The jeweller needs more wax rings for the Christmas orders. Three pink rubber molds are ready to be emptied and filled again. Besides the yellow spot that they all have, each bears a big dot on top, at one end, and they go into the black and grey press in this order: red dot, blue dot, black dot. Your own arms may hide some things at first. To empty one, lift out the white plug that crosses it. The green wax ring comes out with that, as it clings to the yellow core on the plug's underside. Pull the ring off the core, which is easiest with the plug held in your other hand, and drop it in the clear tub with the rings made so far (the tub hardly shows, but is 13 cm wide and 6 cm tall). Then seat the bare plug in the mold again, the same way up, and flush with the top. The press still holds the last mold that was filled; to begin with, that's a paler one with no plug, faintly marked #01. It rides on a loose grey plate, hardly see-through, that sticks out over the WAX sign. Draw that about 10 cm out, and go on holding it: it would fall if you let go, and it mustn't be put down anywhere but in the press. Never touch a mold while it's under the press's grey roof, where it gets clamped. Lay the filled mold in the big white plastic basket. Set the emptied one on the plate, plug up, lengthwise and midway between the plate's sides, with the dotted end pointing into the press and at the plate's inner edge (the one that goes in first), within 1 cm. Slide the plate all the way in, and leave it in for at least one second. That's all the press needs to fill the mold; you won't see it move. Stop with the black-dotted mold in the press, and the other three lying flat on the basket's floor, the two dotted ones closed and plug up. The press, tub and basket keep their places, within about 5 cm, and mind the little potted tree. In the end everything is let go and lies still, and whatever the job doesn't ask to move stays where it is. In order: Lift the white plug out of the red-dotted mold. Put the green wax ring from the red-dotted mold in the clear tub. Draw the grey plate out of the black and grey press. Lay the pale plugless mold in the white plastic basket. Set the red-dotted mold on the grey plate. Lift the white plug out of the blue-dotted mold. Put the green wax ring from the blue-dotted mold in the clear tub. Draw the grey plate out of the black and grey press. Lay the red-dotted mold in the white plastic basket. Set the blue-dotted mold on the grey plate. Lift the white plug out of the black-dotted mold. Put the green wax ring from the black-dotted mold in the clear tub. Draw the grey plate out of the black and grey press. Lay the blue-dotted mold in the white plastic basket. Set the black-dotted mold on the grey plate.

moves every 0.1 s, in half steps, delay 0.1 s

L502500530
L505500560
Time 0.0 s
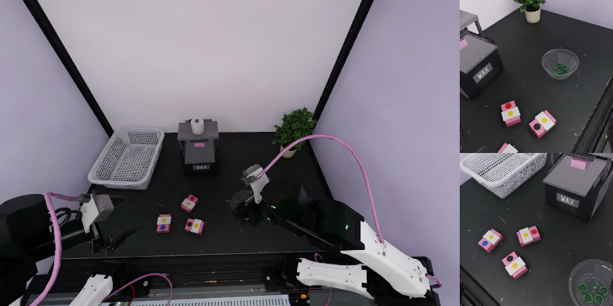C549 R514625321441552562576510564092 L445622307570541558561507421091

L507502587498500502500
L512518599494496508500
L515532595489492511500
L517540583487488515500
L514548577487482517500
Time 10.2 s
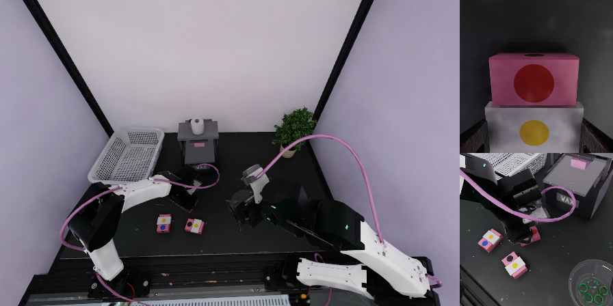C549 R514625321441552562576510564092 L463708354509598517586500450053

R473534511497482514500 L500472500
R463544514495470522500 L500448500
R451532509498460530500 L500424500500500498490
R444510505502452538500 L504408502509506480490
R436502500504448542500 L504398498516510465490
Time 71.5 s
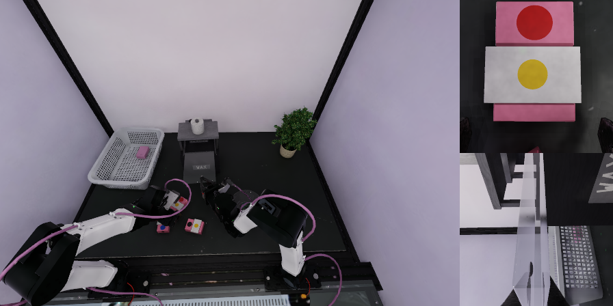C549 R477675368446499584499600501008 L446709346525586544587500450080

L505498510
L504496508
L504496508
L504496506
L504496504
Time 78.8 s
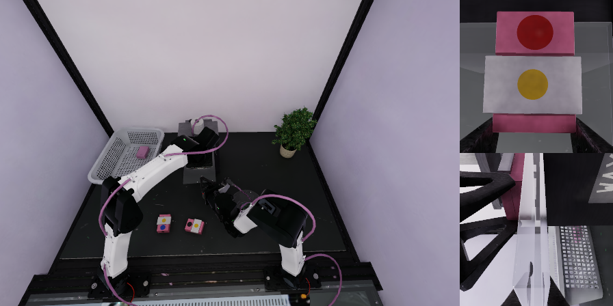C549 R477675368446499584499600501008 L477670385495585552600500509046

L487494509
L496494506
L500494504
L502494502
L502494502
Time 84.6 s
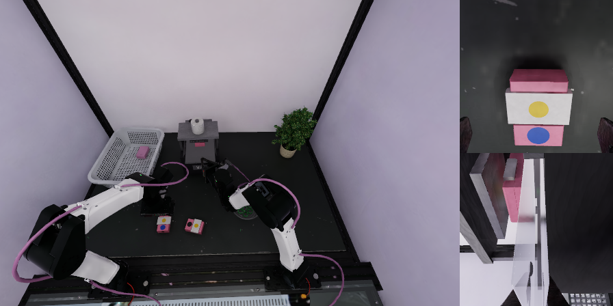C549 R476674394447498585497600500008 L439698337499600503600501506080

R493490510 L499504482492500500500
R493492510 L499504484494500500500
R494490508 L499504484494500500500
R494490508 L499504484494500500500
R493492510 L499504486494500500500
R494492508 L499504486494500500500
R493490510 L499502486
R494490508 L499502488
R493492510 L499502488
R494490508 L499502488
R494492508 L499502488
R494490508 L499502488
R494492508 L499502490
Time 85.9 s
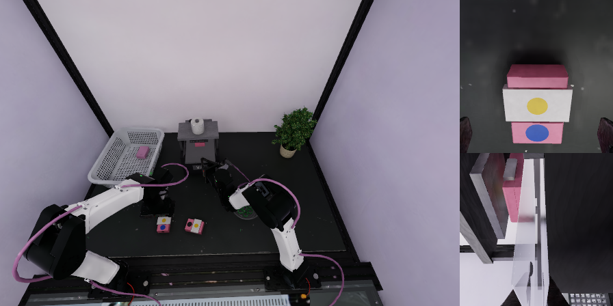C549 R476674394447498585497600500008 L439699336499600501600501506080

R494492508 L498500494
R493492510
R494492508
R494492508
R494492508502500498540 L508512500502500498500
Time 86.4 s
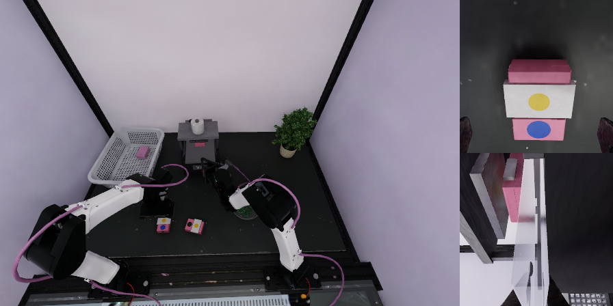C549 R476674394447498585497600500008 L439699335499600500600501506080

R494494508500500498540 L516526503
R494486508504500498540 L516526505504502498500
R492468508510498501540 L515528511506500496500
R492456508516498503540 L515526513506500496500
R492452508518498505525 L515522511506500496500
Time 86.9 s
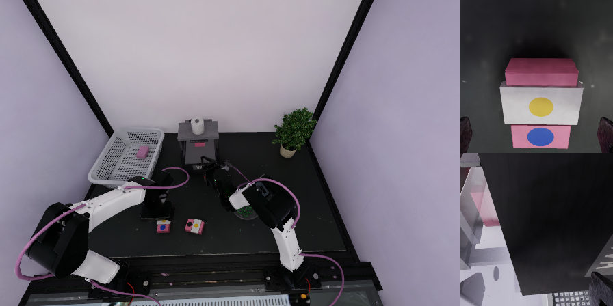C549 R476680394447508585501600492085 L439703334499600499600501505080

R490446507520498507506 L513522511
R488444505520498507500 L513520511
R488444505520498507500 L512520509
R488444505520498507500 L512518509
R488444505520498507500 L512512509
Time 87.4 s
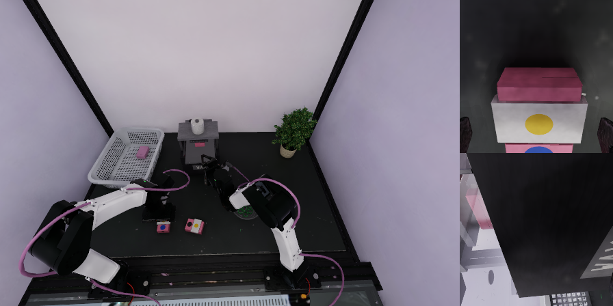C549 R477681394448508585501600491090 L439707334499600499600501505080

R488444505520498507500 L512506509
R488444505520498507500 L508504504502498500500
R488448503520498507500 L502504500500498502500
R492458502516498505500 L500504498
R494470500512498503500
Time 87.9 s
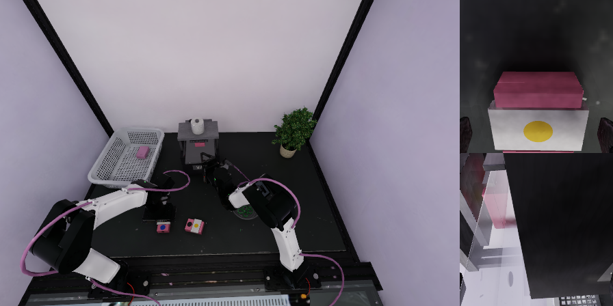C549 R476677395447504585499600495090 L439707334499600499600501505080

R494474498510498503500
R494474498510498503500
R494476498510498503500
R494476498510498501500
R494476498510498503500
R494476498510498503500
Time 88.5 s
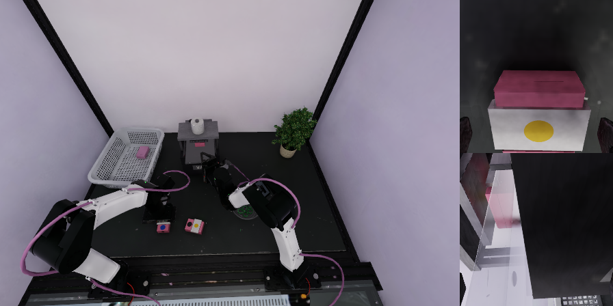C549 R476677395447504585499600495090 L439707334499600499600501506080

R494476498510498503500
R494476500510498503500
R494476500510498503500
R494478498510498501500
R494480498508498500500
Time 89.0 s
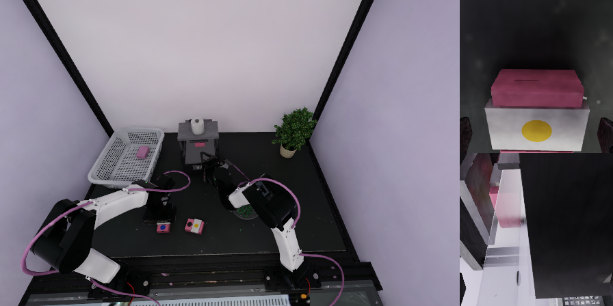C549 R476676395447502585499600496090 L439708334499600499600501506080

R494482498508498500500
R494482498508498500500
R494482498508498502500
R494484498506498502500
R494484498506498502500
R494486498506498500500
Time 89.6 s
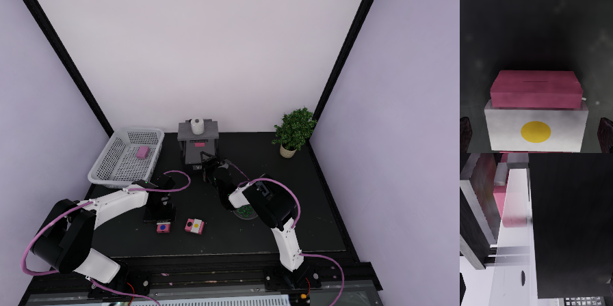C549 R476676395447502585499600497090 L439708334499600499600501506080

R494486498506498500500
R494486498506498500500
R494486498506498500500
R494486498506498500500
R494486498
R496488498
R498492500
R498496500
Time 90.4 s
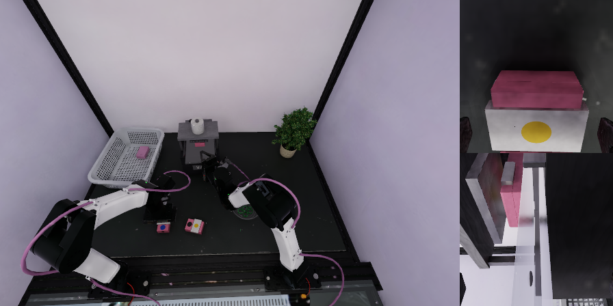C549 R476674396447500585499600500090 L439708334499600499600501506080

hold
R496498498
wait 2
L500500500498500500492
L500500500498500500492
L500500500498500500484
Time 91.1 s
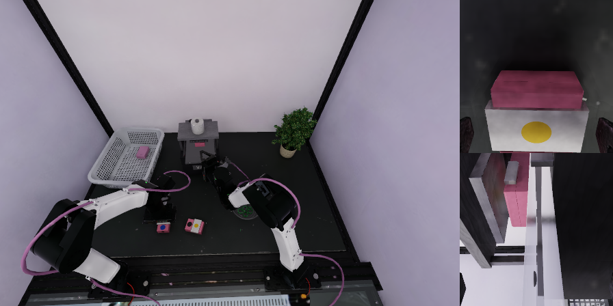C549 R475674396447499585499600500090 L439708334499600499600501506072

L500498502500500498484
L500496502500500498484
L500496502500500498484
L500496502500500498484
L500496502500500498484
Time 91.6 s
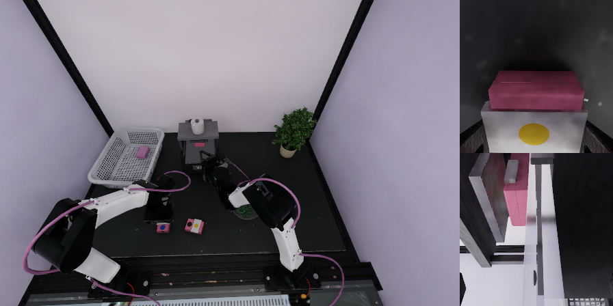C549 R475674396447499585499600500090 L439708334499600498600502506053

L500496502500500498484
L502496502500500498492
L502496502500502498492
R511500485 L502482502502502500492
R522502467 L502470504
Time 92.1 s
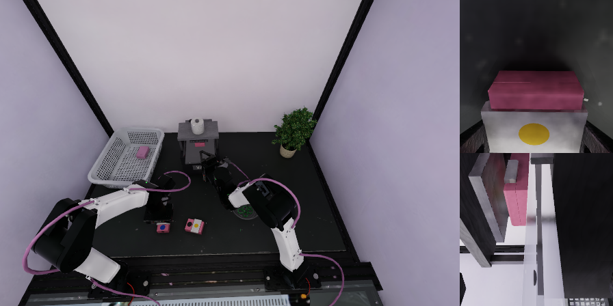C549 R475674396447499585499600500090 L439708334499600498600501506053

R537502446 L502446504
R548498429 L502424506
R542482424510486497500 L508416504513510487490
R536472428520474493500 L512418501519518475490
R528472431527464485500 L516426493524526467490
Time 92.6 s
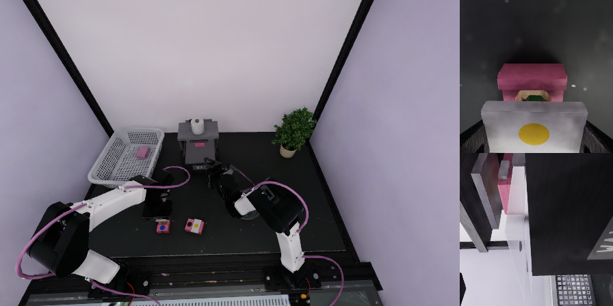C549 R481676385443501582502600500090 L440699335502600503600498502053

R526478431531458482500 L523434489524530463490
R524476431533456480500 L527446485522534463490
R518472425537452480500 L533452486520536461490
R512472421539452480500 L541452490524536459490
R511472418539452482500 L544450494526536457490
